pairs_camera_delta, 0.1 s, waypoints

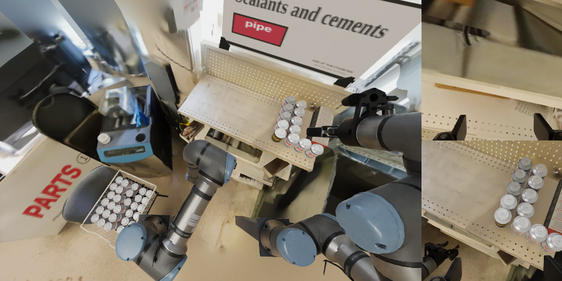R 374 -31 518, 2 -7 100, 100 0 -2, 88. L 143 150 1163, 39 -25 88, 92 20 -35, 74. Camera 874, -1 -41 -91

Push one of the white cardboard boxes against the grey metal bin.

L: position x=+80 y=+58 z=-50 rotation rx=-10.7 ry=+9.3 rz=-13.7 grip=-17
